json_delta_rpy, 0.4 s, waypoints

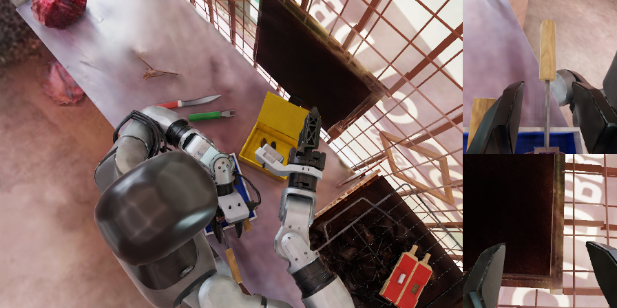R 337 -3 289, 77 64 0, -4 5 100, 65. L 90 -64 87, -46 -75 -48, -89 38 25, 40. Camera 89 -77 867, 16 20 -97, 78 -63 0

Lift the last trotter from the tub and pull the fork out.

{"right": {"position": {"x": -8.7, "y": 22.5, "z": -3.3}, "rotation": {"roll": -18.9, "pitch": -14.6, "yaw": 19.8}, "grip": 0.79}, "left": {"position": {"x": 0.1, "y": -0.6, "z": 0.4}, "rotation": {"roll": -0.1, "pitch": -0.4, "yaw": -0.3}, "grip": 0.49}}
